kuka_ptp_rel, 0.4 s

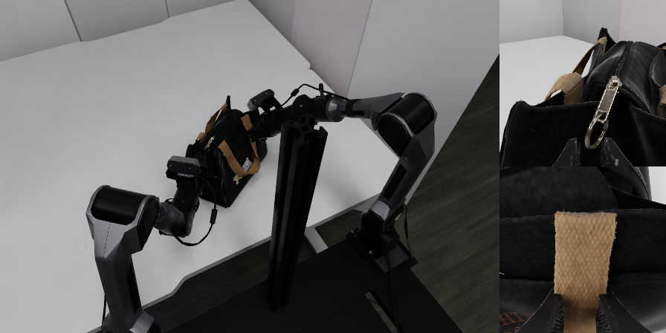R joints 13 90 -51 44 16 -42, 378 -150 154, 57 39 -72, 40 -90 -18, 18. L joints -43 107 -35 -5 -65 3, 350 13 162, 79 -61 -10, -61 -79 0, 11. Camera -274 186 937, 55 -28 -79, -45 -89 0

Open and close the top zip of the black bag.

R: GRIP(0.0)
L: PTP_REL {A1 -0.10, A2 1.20, A3 -2.02, A4 -0.16, A5 0.96, A6 0.14}
L: GRIP(10.0)
